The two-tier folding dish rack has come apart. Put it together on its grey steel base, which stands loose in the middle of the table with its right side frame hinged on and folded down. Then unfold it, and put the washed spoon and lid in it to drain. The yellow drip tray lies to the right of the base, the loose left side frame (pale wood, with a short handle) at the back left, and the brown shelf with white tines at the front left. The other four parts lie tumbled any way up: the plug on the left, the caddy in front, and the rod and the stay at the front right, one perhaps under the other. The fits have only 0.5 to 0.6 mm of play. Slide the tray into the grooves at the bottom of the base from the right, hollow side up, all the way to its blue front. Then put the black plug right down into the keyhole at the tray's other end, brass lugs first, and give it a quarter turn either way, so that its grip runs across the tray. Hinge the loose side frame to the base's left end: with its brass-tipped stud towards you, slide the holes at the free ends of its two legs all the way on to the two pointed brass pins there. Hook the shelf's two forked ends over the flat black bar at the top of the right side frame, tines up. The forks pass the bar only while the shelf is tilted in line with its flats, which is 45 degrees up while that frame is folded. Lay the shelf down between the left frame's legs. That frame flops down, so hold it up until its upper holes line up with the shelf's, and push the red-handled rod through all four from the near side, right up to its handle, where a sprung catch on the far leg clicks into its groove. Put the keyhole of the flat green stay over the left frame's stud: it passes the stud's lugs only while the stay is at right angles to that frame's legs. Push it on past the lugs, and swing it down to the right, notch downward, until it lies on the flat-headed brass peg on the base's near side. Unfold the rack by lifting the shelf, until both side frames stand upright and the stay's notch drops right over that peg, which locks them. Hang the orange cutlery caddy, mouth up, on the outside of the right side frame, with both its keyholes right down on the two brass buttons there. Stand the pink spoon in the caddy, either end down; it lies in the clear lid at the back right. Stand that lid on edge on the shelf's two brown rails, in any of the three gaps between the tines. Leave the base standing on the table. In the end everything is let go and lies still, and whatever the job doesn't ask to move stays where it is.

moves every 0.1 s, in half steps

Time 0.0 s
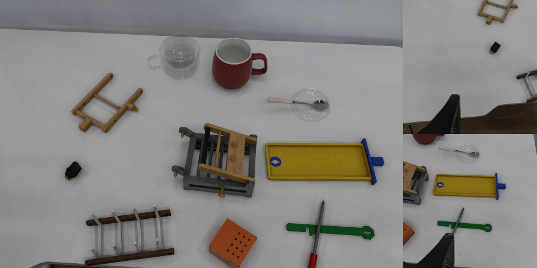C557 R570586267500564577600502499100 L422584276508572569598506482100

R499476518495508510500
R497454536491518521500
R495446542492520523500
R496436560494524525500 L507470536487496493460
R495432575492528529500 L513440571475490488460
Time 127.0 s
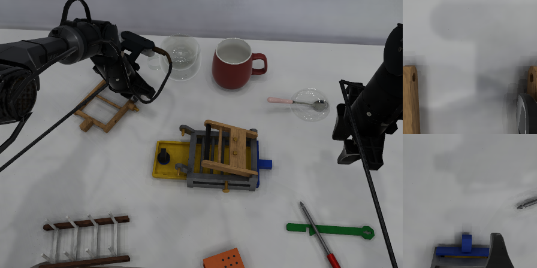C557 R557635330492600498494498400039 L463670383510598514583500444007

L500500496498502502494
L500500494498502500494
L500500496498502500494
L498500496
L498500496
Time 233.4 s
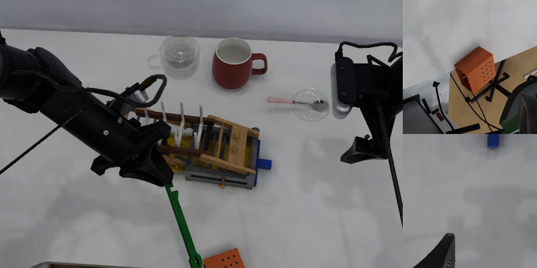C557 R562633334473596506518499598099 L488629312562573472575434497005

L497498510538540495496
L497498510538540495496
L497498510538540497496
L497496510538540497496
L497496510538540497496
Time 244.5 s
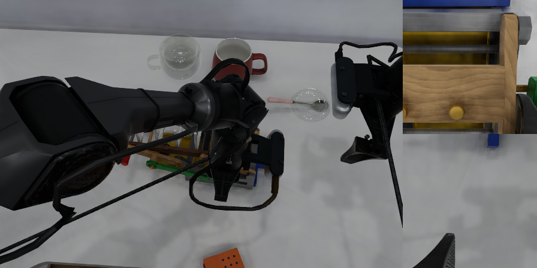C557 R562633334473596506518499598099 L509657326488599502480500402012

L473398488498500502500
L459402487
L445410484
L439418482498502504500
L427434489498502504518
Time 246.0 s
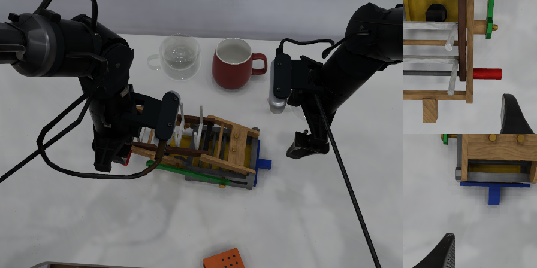C557 R539634337473596506518499598099 L466635327488599502481500402029

R421502512 L416470498
R419502512 L414470498
R417500514 L414472496
R421500514498502498500 L419472496498502502500
R421500512 L419472496
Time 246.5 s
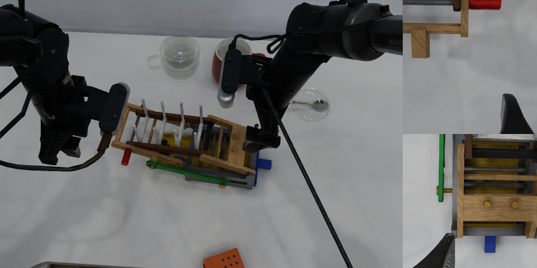C557 R522635340474596507519498598099 L448632329488599502482500402029

R422500508 L417472496
R428502505 L421474494
R450500504 L443478490
R458500503 L471482490
R464498503 L491484489
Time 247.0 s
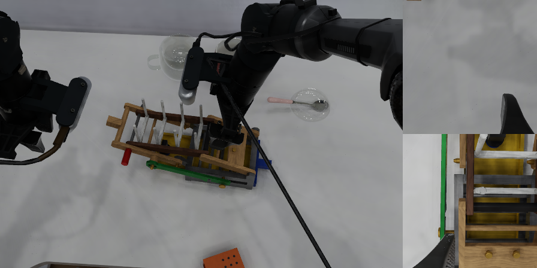C557 R509636342474596506520499598099 L436630330488599502482500402029

R464498505 L499484490
R468498502 L501484488
R474498500 L501484488
R480498499 L499484488
R482496499 L499488490
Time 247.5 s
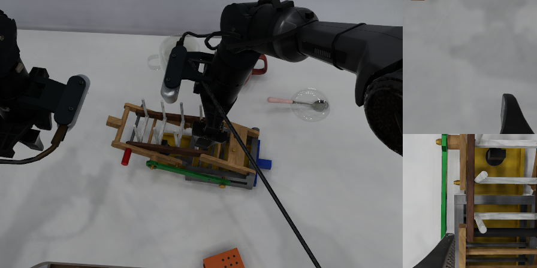C557 R503637343474596506520499598099 L436628330488599504481501402029

R482496501 L501494490
R482496501 L501498490
R484496501 L501500492
R492496499 L502500496
R496496498
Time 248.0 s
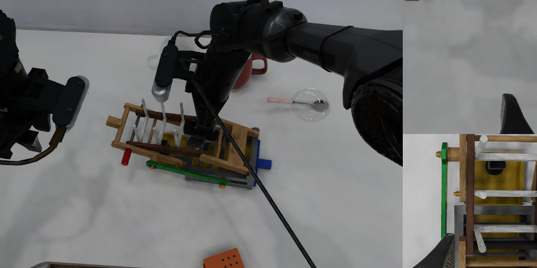C557 R501637344474596506520499598099 L436628329488599502480500402029

R498496498
R500496498
R500496498
R500496498
R498496498
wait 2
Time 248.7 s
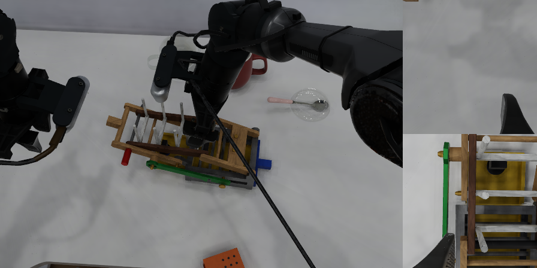C557 R500636343475597505519499598099 L436628329488599502480500402029

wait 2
R492520503502502500500
R486540503
R486536503
R486538505
R487536509
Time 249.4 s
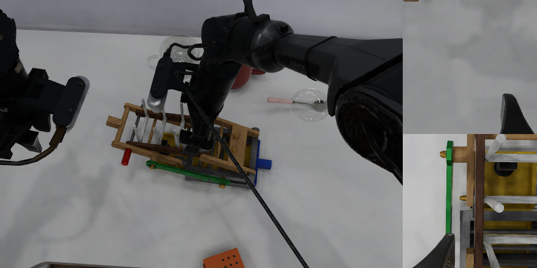C557 R499642342476597504519500598099 L436628329488599502480500402029

R487536511
R491526509
R492522507
R490520507
R490520507
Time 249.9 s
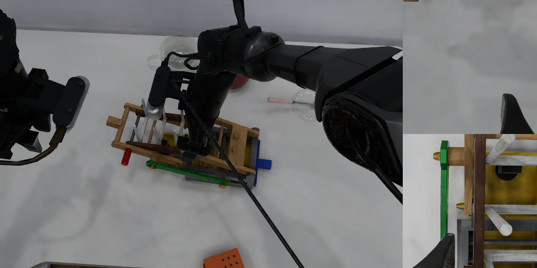C557 R498648343476597505519500598099 L436628329488599502480500402029

R490520507
R492518507
R492518507
R492516507
R492512507
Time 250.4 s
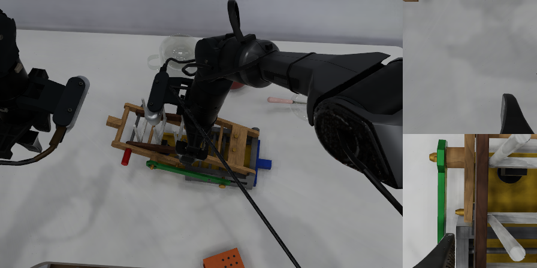C557 R497651343476597505519500598099 L436628329488599502480500402029

R494506506
R496502506
R496502506
R496502506
R496502504
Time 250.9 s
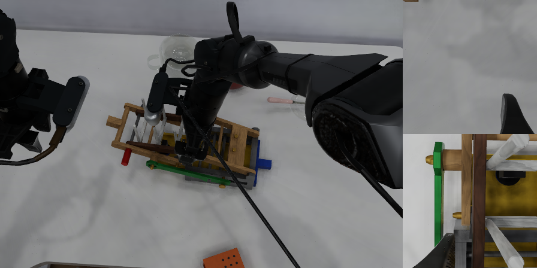C557 R496652344476597506519499598099 L436628329488599502480500402029

hold
hold
hold
R500500498498502502460
R500500498498502500460
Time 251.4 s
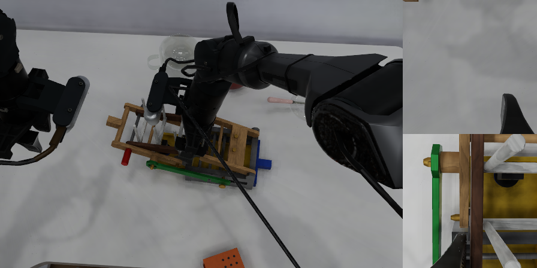C557 R496652344476597506520499598082 L436628329488599502480500402029

R500500498500502500460
R500500500500502500460
R500500500500502500460
R500500500500502500460
hold
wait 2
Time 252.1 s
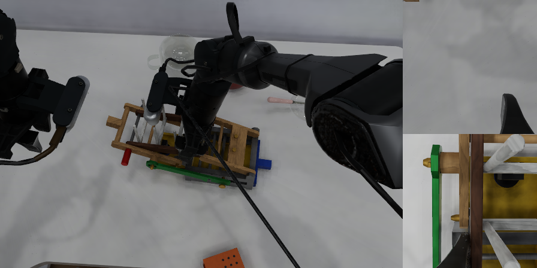C557 R496652344476597506520499598080 L436628329488599502480500402029

hold
R514478499500502502490
R526456500502502504490
R538442495
R546436493
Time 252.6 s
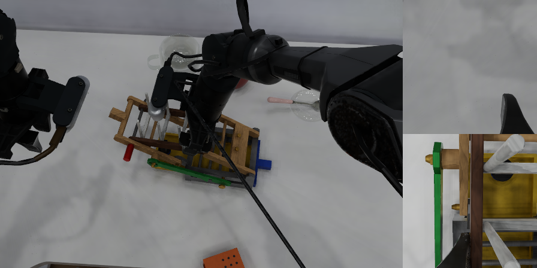C557 R499647343474596508521497598080 L436628329488599502480500402029

R554442492
R560448492
R562458492
R560468494
R552476494
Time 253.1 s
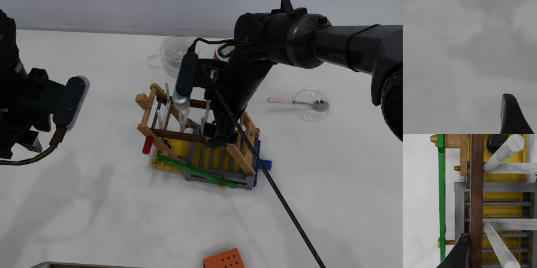C557 R509638341474596508521498598080 L436628329488599502480500402029

R546484495
R540488495
R534492496
R528494498
R522494498
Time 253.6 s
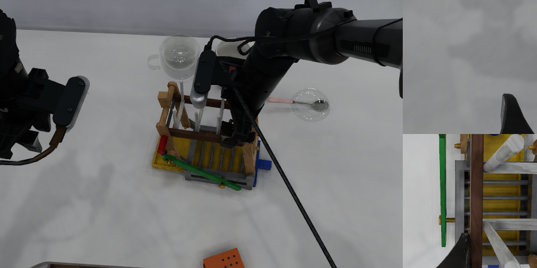C557 R515636341474596507521498598080 L436628329488599502480500402029

R522496498
R522496498
R524496498
R518496499
R514496499
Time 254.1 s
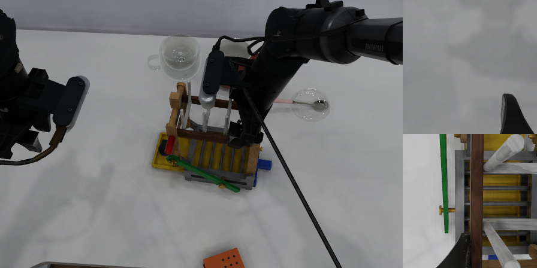C557 R517636340474596507521498598080 L436628329488599502480500402029

R508496501
R506496502
R506496502
R506496502
R506498500
R504498502
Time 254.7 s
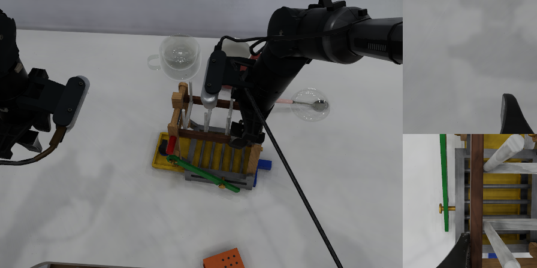C557 R518636340474596507521498598080 L436628329488599502480500402029

R502498502
hold
hold
R502498500500500500521
R500498500500500500521
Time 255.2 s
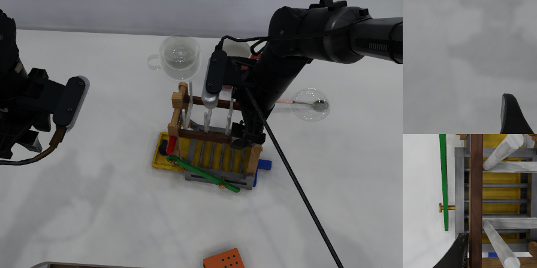C557 R518636340474596507521498598090 L436628329488599502480500402029

R500498500500500500517
hold
hold
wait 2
R508466495
R520432495
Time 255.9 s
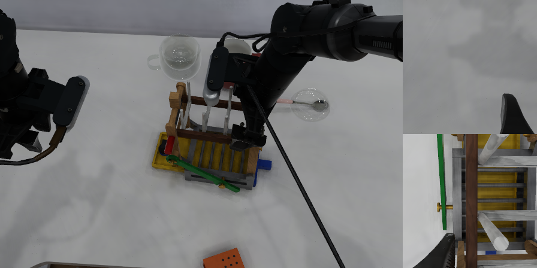C557 R519633340473596508521498598099 L436628329488599502480500402029

R525408490498502498500
R531402488498504496500
R521418478494518496483
R510436469492530497483
R502454466488542499491
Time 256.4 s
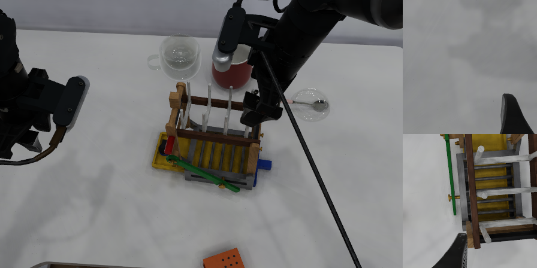C557 R522614337473596509533500595083 L436628329488599502480500402029

R499468462486546497500
R495482458486548497500
R495488460488548497500
R495496462488548497500
R495502462488548499500
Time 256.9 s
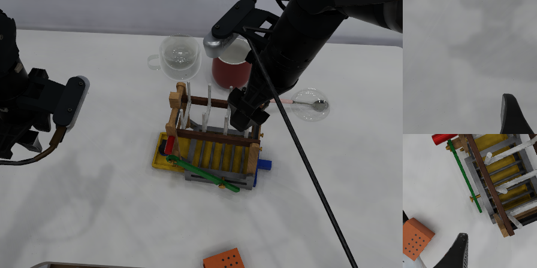C557 R519609329477597509562508578082 L436628329488599502480500402029

R495506462488548499500
R495506464488548499500
R494504468490548499500
R494504468490548499500
R494504468490548499500
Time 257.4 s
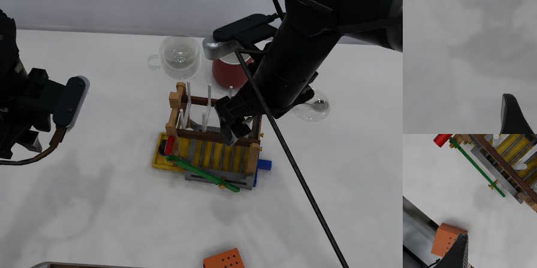C557 R517609321480598507585514551082 L436628329488599502480500402029

R494504468490548499500
R494504468492548499500
R494504468492548499500
R494506468492550499500
R494506468490550499500
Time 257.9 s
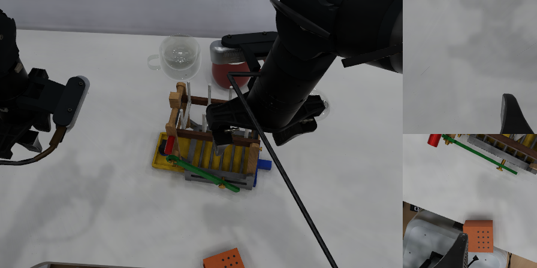C557 R515609314483598505597516518082 L436628329488599502480500402029

R494506468490548499500
R494506470490548499500
R494508468490548497500
R496510468490548497500
R494512466490548499500
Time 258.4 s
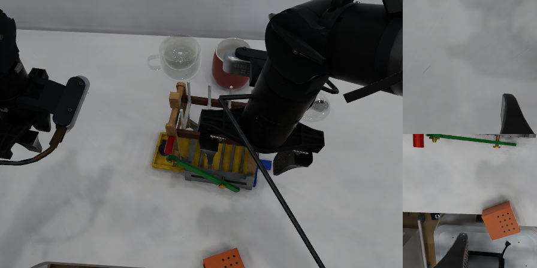C557 R512610307485599502597515482082 L436628329488599502480500402029

R493514464490548499500
R492520467490550499500
R492524467490550499500
R492530467490548499500
R492536467490548499500
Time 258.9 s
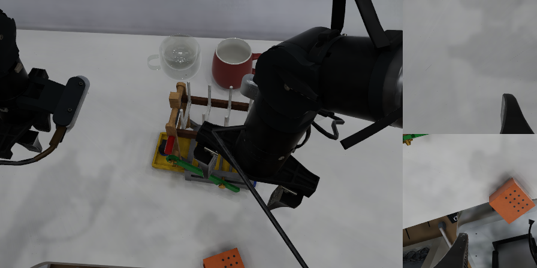C557 R510613301487599500586511449082 L436628329488599502480500402029

R492542467490548499500
R491546465488550499500
R491558465488550499500
R491570463486550499500
R491582465488548499500
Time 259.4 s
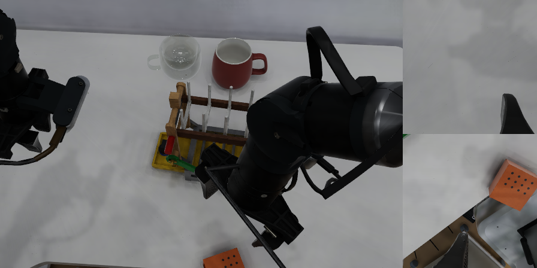C557 R509623295487599497563506423082 L436628329488599502480500402029

R492590467488546499500
R494572474492534499500
R496574478492530499500
R496580478492528499500
R498588478492526497500
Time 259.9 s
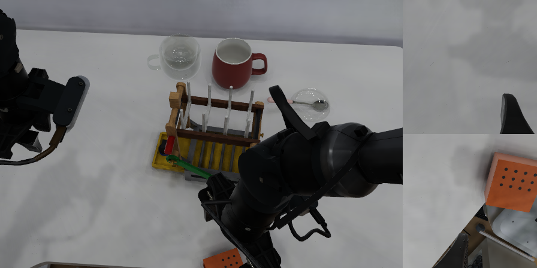C557 R507637291486599495543501410082 L436628329488599502480500402029

R501570480494520496500
R501560484496516496500
R501554486496512498500
R503554488496510498500
R505548488496508498500
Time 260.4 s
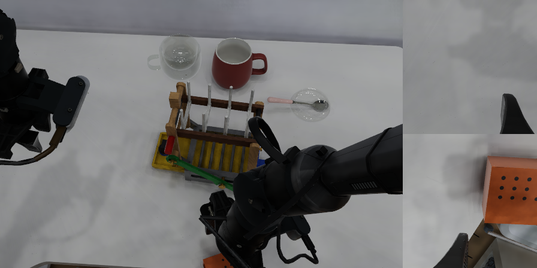C557 R507648289485599494533499405082 L436628329488599502480500402029

R505542488498504496500
R505534490
R505532490498502496500
R507530489
R507530489498502496500
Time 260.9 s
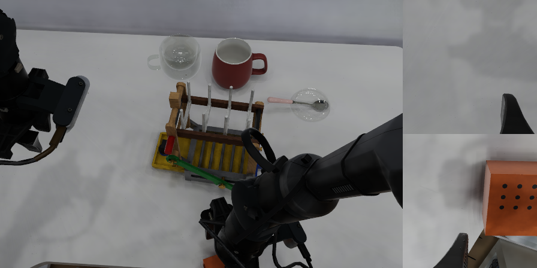C557 R507653289485599494530498404082 L436628329488599502480500402029

R507528487
R507524487
R507518489
R509514491
R509514491
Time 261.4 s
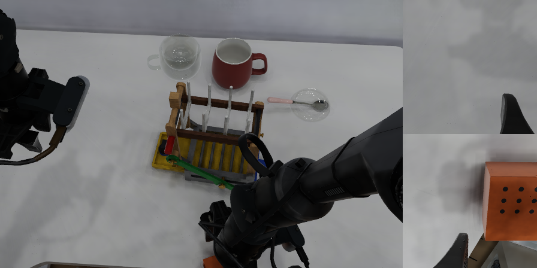C557 R506654288485599494529498404082 L436628329488599502480500402029

R509514491
R509512491
R507510491
R504506496
R502504498
